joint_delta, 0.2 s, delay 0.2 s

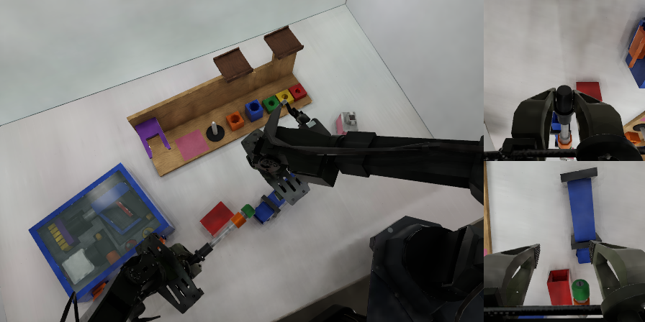R joints 30 6 32 -9 51 121, 296 -139 132, 7 -10 -99, -99 -9 -6, 56. L joints -28 5 50 -42 29 -93, 234 92 90, 2 -36 -93, 98 18 -5, 20. Camera 153 15 763, 31 -17 -94, -51 -86 -1

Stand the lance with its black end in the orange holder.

R502489455521536503500 L508512427549555472480
